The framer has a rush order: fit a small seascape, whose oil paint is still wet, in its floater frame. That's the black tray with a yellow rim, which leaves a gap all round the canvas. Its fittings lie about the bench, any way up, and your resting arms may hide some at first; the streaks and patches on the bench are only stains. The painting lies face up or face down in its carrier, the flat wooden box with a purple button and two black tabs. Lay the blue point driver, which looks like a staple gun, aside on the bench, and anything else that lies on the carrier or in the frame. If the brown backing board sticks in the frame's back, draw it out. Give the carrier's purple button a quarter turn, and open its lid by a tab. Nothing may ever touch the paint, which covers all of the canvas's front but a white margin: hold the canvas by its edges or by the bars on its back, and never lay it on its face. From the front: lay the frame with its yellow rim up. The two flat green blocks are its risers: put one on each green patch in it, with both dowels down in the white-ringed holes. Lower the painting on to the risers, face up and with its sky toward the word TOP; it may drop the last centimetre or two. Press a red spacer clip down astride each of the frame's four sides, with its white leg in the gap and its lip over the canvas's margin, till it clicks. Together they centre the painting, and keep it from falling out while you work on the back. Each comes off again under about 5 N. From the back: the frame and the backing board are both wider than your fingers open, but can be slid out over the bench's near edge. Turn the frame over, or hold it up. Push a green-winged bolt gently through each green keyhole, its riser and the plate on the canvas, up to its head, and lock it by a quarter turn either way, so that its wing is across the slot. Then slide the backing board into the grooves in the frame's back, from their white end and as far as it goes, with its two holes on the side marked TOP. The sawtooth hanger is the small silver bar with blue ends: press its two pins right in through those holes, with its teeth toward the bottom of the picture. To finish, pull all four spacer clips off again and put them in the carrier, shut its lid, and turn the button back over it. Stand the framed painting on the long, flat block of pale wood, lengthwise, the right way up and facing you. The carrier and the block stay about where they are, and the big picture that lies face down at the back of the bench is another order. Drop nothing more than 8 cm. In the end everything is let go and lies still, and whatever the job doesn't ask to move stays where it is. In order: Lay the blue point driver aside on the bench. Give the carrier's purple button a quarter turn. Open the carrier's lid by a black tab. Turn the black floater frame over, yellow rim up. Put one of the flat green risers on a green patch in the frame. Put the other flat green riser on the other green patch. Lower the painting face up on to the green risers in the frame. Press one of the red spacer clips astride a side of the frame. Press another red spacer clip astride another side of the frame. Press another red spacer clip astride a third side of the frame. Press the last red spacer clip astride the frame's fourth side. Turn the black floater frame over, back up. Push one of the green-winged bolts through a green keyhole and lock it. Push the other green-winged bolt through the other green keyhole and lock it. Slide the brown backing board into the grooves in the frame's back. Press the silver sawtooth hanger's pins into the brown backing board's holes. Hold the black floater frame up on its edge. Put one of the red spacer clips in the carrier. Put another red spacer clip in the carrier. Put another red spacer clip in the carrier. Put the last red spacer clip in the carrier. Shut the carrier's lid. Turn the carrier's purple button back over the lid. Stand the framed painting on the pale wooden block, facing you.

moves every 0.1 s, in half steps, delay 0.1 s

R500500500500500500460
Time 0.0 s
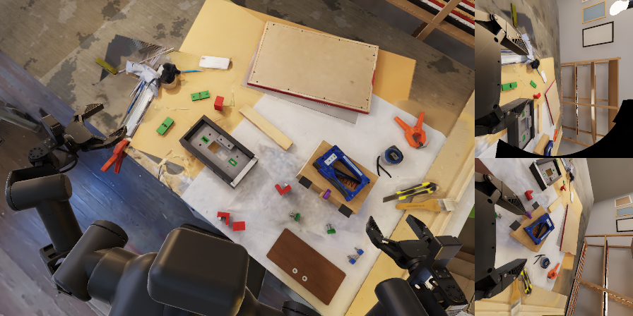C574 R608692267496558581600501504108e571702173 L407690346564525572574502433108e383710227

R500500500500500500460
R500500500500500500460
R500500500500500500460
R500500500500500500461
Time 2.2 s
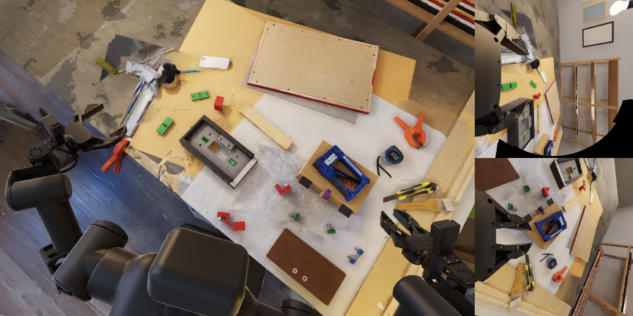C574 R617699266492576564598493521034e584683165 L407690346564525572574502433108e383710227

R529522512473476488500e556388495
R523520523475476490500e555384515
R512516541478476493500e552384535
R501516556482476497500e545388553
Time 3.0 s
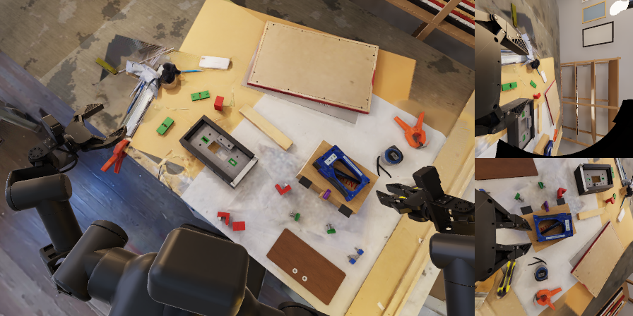C574 R614705289478588541584496554034e601643182 L407690346564525572574502433108e383710227

R451524585498486506500e507458589
R449526577500490506500e501470580
R454522565502492506500e498482566
R463516548500494504500e497490550
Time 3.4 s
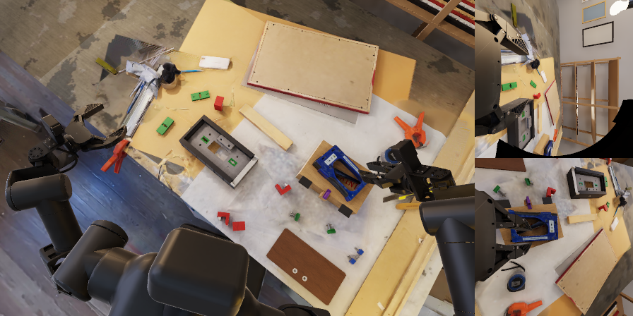C574 R603708306470587540579499561034e602636198 L407690346564525572574502433108e383710227

R478512529e498494530
R491504513e499498512
hold
hold
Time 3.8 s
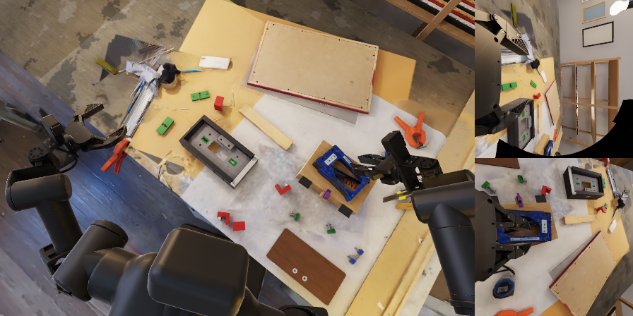C574 R601710309469587539579500562034e602635203 L407690346564525572574502433108e383710227

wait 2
R500510502502498500500
R500520504
R502524502
R500524500498498502500
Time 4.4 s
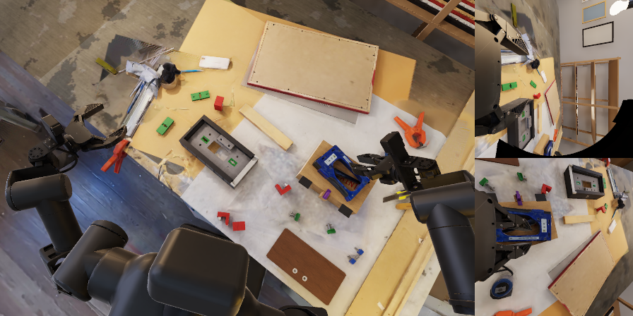C574 R601712310469586540578499562034e602635203 L407690346564525572574502433108e383710227

R498520502
R500520500
R498518498
R498518498
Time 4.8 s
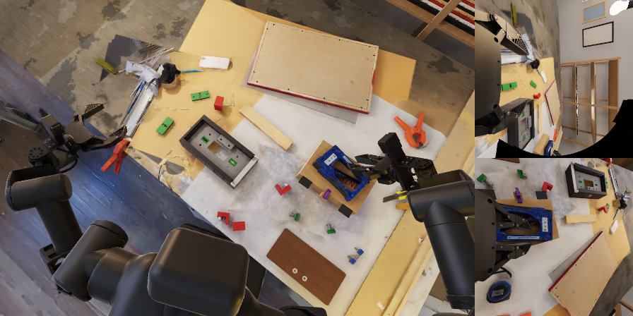C574 R601715311468586539578500563034e602636205 L407690346564525572574502433108e383710227

R498516498
R498514498
R498512498
R500512500
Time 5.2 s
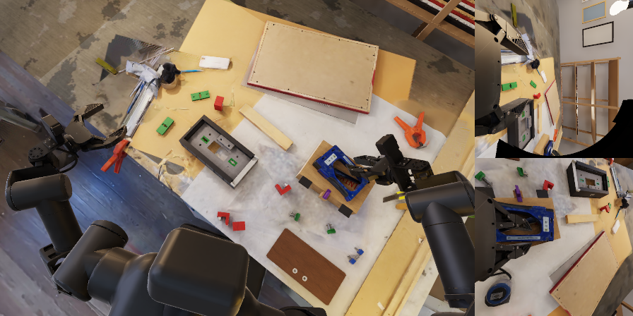C574 R601718310468586539578500563034e602637205 L407690346564525572574502433108e383710227

R500510500
R498510498
R498510498
R498510498
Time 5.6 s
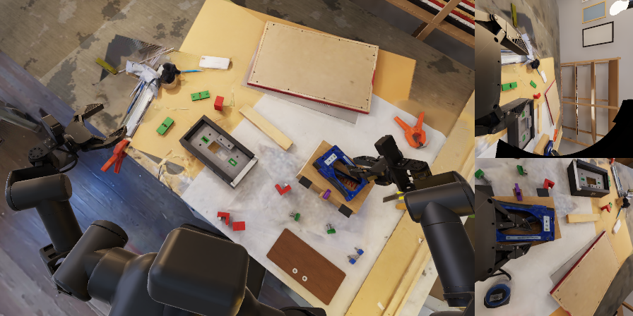C574 R601720310468586539578500563034e602637205 L407690346564525572574502433108e383710227

R498510500
R500510500
R498510498
R498510498
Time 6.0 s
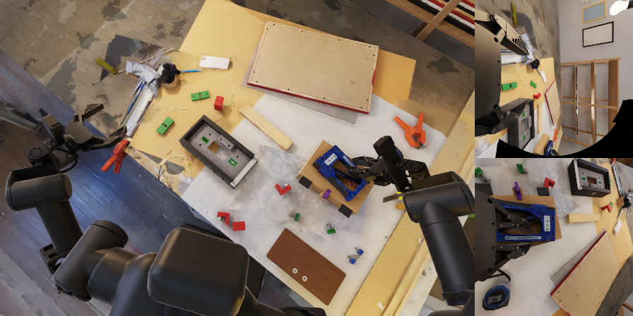C574 R601721310468586539578500563034e602638206 L407690346564525572574502433108e383710227

R498510500
R498510500
R500508498
R500504498500500500466
